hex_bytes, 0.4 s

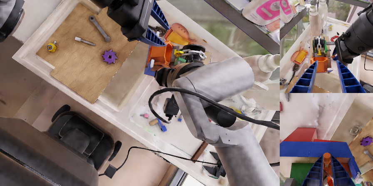R 182 531 103, 6 98 21, -99 3 17, 16. L 111 357 173, 77 59 -25, -23 -11 -97, 43. Camera 743, 15 98 8, 99 -15 0

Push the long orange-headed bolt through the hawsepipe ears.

7607FD824800800800FFF800800800800800800959
